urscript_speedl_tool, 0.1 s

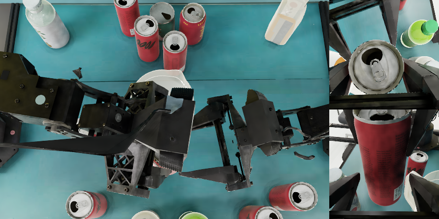R 23 544 85, -96 23 -16, -17 -1 99, 64. L 4 498 80, 56 82 -11, -18 -1 -98, 54. Camera 807, -1 96 28, 100 1 0

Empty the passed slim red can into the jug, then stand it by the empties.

speedl(in_tool([0.001, 0.001, 0.041, 0.00, 0.00, 0.00]), a=5) # right
rq_move(0) # right
speedl(in_tool([0.000, 0.000, 0.000, 0.00, 0.00, 0.00]), a=5) # left
rq_move(85) # left
